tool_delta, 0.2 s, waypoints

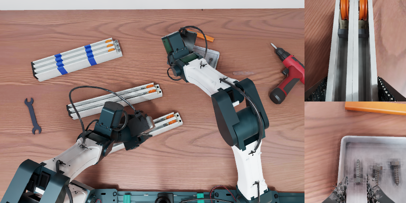R 90 853 500, 16 74 65, 96 2 -27, 21. L -54 858 208, 66 70 26, 36 0 -93, 42. Camera 900, -4 94 34, 100 4 0

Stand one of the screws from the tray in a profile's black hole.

R499502506495502500499 L500500500500500500458
